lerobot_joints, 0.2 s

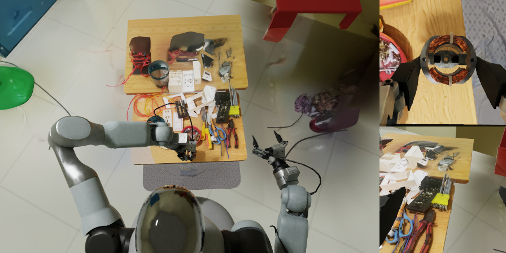R joints -96 62 72 134 39 -33 -25, 417 -341 271, 93 24 -28, 25 -97 1, 92. L joints 135 64 -78 -105 -72 24 18, 376 -31 57, -4 -41 -91, -100 10 0, 55. Camera 74 -40 1285, 34 2 -94, 2 -100 -1
{"right_j1.pos": -96.2, "right_j2.pos": 62.3, "right_j3.pos": 72.1, "right_j4.pos": 134.2, "right_j5.pos": 38.8, "right_j6.pos": -33.5, "right_j7.pos": -24.9, "right_grip.pos": 100, "left_j1.pos": 135.1, "left_j2.pos": 64.1, "left_j3.pos": -77.7, "left_j4.pos": -104.7, "left_j5.pos": -72.0, "left_j6.pos": 24.0, "left_j7.pos": 18.3, "left_grip.pos": 60}

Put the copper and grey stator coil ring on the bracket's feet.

{"right_j1.pos": -96.2, "right_j2.pos": 62.3, "right_j3.pos": 72.1, "right_j4.pos": 134.2, "right_j5.pos": 38.8, "right_j6.pos": -33.5, "right_j7.pos": -24.9, "right_grip.pos": 100, "left_j1.pos": 135.2, "left_j2.pos": 64.5, "left_j3.pos": -77.6, "left_j4.pos": -104.7, "left_j5.pos": -72.3, "left_j6.pos": 24.0, "left_j7.pos": 17.8, "left_grip.pos": 16}
